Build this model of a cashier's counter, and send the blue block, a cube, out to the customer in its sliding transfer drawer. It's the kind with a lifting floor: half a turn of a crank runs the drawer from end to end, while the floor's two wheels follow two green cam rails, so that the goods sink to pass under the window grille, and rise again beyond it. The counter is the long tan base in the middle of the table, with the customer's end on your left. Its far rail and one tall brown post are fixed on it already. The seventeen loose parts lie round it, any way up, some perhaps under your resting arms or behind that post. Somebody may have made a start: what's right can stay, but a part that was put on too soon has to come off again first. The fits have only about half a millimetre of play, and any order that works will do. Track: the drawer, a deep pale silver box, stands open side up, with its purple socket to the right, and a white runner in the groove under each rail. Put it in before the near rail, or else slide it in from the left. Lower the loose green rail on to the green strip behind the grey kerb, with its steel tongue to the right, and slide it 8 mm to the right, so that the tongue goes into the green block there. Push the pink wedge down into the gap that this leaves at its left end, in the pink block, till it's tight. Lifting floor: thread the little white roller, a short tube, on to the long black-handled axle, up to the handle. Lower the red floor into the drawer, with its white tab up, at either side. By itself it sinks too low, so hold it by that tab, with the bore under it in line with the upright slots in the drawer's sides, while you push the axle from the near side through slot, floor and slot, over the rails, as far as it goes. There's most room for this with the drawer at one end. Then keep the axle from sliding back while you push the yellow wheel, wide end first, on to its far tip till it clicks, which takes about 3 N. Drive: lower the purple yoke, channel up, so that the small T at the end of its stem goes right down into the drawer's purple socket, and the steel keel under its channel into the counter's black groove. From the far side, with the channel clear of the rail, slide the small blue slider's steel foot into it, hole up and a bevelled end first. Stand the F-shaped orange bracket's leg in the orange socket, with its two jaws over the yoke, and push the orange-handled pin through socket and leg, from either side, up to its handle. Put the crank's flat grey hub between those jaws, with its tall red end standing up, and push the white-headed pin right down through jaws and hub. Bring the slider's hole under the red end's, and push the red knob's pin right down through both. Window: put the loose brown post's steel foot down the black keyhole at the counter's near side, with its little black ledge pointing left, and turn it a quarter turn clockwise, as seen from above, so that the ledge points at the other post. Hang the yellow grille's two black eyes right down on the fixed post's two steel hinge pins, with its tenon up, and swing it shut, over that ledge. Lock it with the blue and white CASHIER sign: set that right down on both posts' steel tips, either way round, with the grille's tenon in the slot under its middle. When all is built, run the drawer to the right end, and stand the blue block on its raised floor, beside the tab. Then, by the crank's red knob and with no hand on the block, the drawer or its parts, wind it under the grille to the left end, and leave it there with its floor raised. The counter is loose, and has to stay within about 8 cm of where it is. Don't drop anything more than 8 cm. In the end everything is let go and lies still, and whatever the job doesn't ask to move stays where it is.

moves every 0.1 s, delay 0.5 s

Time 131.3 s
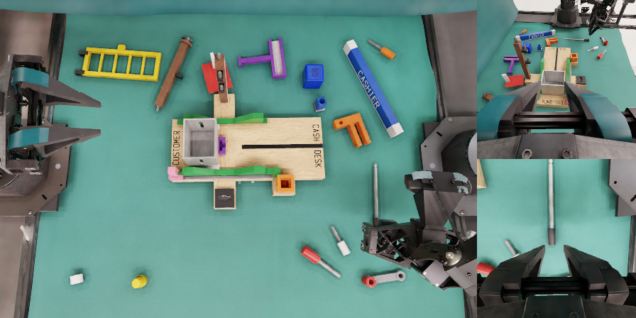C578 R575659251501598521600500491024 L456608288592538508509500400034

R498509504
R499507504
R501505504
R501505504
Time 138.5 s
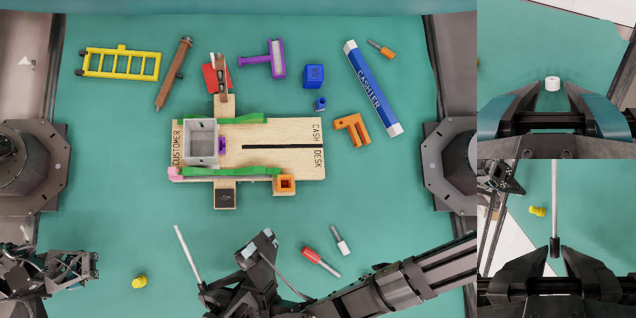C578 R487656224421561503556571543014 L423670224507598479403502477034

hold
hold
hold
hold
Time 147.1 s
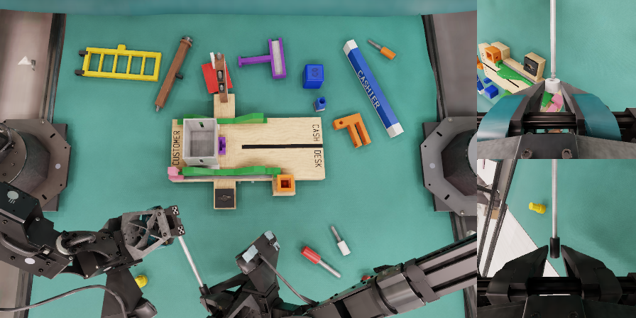C578 R487656223421561502556571543014 L475650250546587518417550473020

R497500505 L500499494
R497500506 L500499495
R497500505 L500499495
R497500505 L500499494
R498501505 L500499495
R498500505 L500499495
R498499505 L500499494
R498500505 L500499495
R498500505 L498497498
R498500505 L497496500498500499490
R498500505 L496496500
R498500505 L496497501
R498500505 L497498501
R498501505 L497499501
R498501504 L498500499
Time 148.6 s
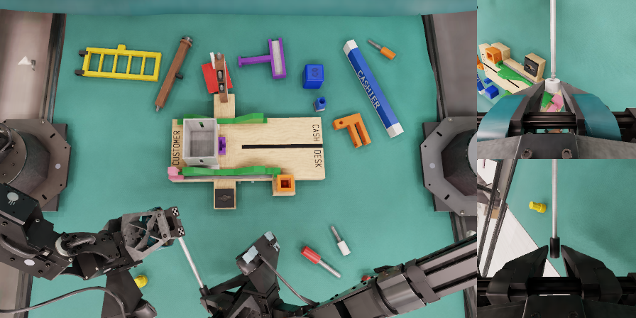C578 R487656222421561501556571544014 L475649249547587518418550473020

R498501505 L498499498
R498500504 L498500497
R499502504 L499501496
R499501503 L499500495
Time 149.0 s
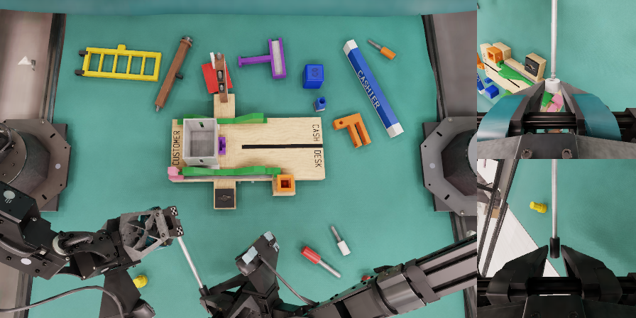C578 R487656222421561501555571544014 L475649249547586518418550472020

R499501504 L499501494
R499501503 L499501494
R499500503 L500501494
R498501504 L500501493
R498500503 L500501492
R499501503 L500501491
R498500503 L501500490
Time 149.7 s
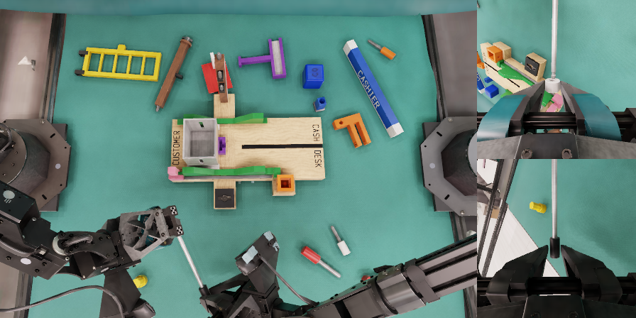C578 R487656222421561502555571544014 L475649249547586518418550472020

R498500503 L501501489
R498500503 L501500488
R498499504 L500500488
R497499504 L500499488
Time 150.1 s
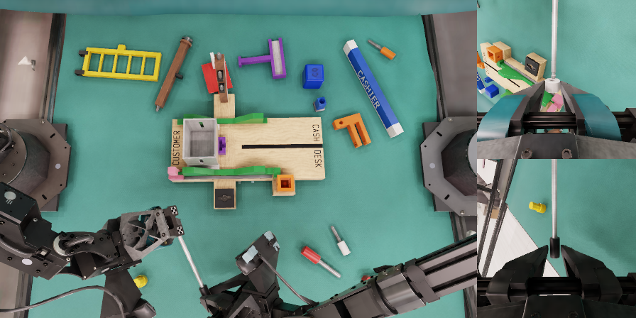C578 R487656222421561502556571544014 L475649250547586518418551472020

R497499504 L500500489
R497499504 L500500488
R497499504 L500499488499503500490
R497499504 L500499488
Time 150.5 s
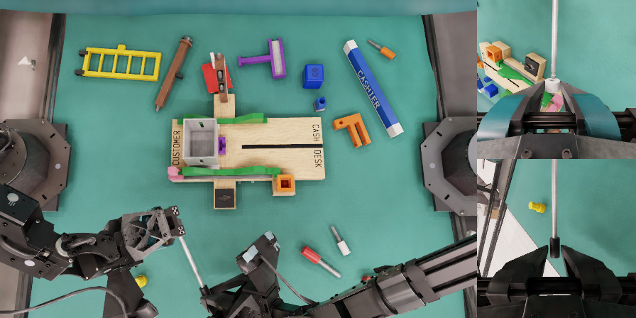C578 R488656222421561501556571543014 L475649250547586519418550471020

R497499504 L500499488499503500490
R497499505 L500499488
R498500504 L500499488499503500490
R497499504 L500500489
R497499504 L500499488499503499490
R497500505 L500499489499503499490
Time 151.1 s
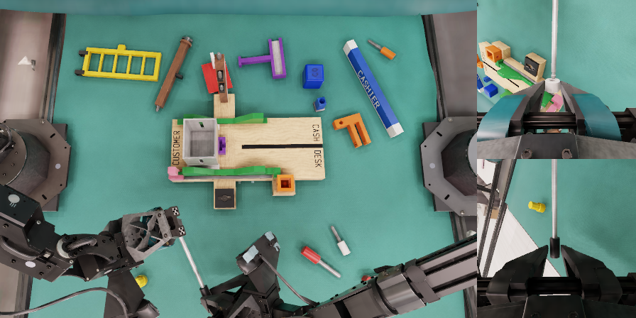C578 R488656222421562501556571543014 L475649249546587519418550471020

R497500505 L500499489499503500490
R497500505 L500499489499503500490
R497499505 L500499489499503499490
R497499505 L500499490
R497499504 L500499489
R497500505 L499499489
R497500505 L500499489498502499490
R497500505 L500499490
R497499506 L500499489499503500490
R497499506 L498497492498503500490
R497499505 L497496496498502499490
R497499506 L496495497
R498500506 L496496500
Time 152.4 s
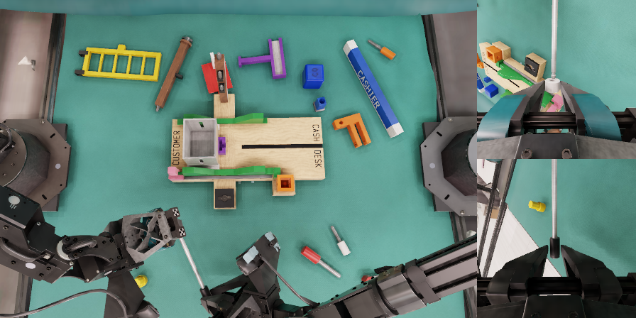C578 R488656222421562501556571543014 L475649249546586519418550472020

R498500506 L496498501499502500490
R498500505 L497499501
R498500505 L498499501
R498501504
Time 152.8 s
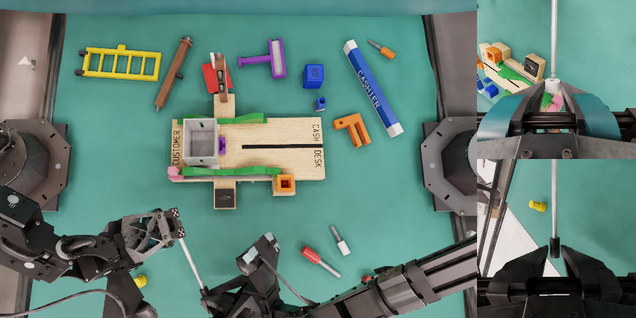C578 R488656222421561501556571543014 L475649249547587519418550472020

R498501504 L499500499
R498501504 L499501497500501501490
R498500504 L499501497
R498500504 L500501496
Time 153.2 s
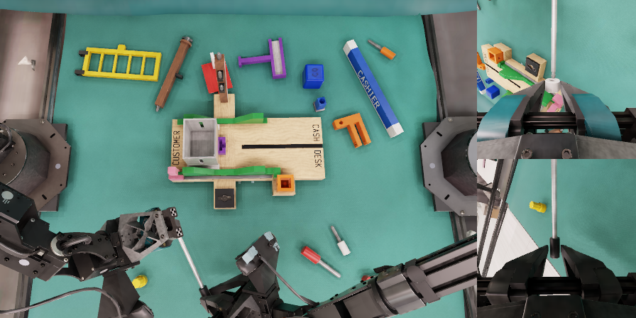C578 R487656222421561501555571544014 L475648249547586517418550473020

R498500503 L500501495
R499501504 L500501495
R499500504 L501502494
R498500503 L501501493
R498500503 L501501492
R498499503 L501501492
R498500504 L502501491
R498500503 L502501490
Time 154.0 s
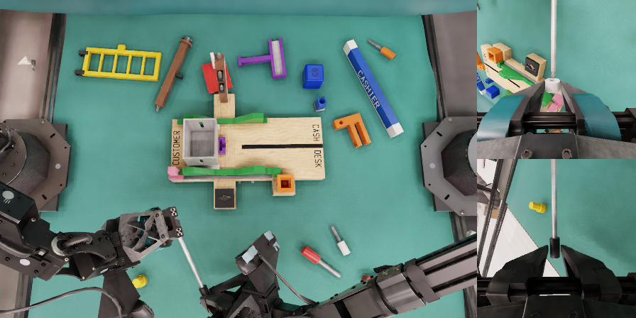C578 R487656222421561501556571543014 L475648249547587518418550473020

R498500504 L501500489
R498498503 L501499489
R497499505 L501499489
R497499504 L500499490
